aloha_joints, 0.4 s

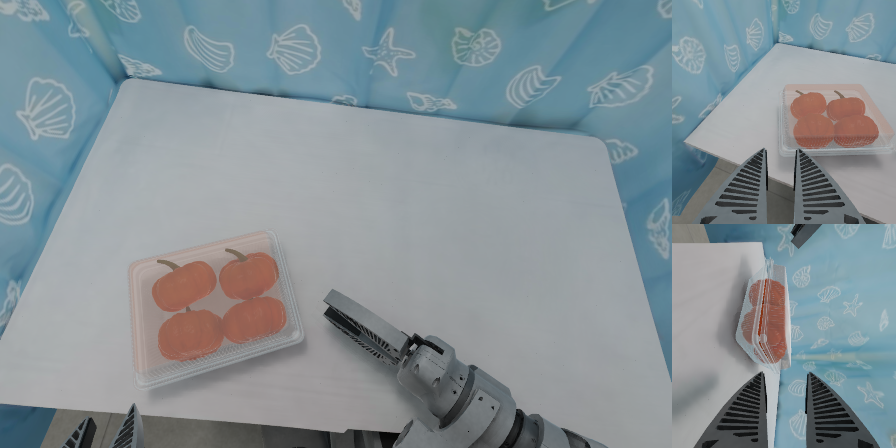R joints -114 -22 -21 -126 -89 17 -7, 324 99 91, 69 72 -9, 11 1 99, 54. L joints 159 -4 -51 -175 -49 42 -1, 225 361 124, 70 9 -71, 12 -99 0, 37. Camera 236 147 560, 41 -13 -90, -14 -99 7
[2.776, -0.065, -0.883, -3.046, -0.863, 0.739, -0.022, 0.31, -1.992, -0.387, -0.361, -2.198, -1.559, 0.289, -0.123, 0.45]

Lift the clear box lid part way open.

[2.776, -0.065, -0.883, -3.046, -0.864, 0.738, -0.022, 0.31, -1.961, -0.392, -0.383, -2.196, -1.599, 0.291, -0.103, 0.45]
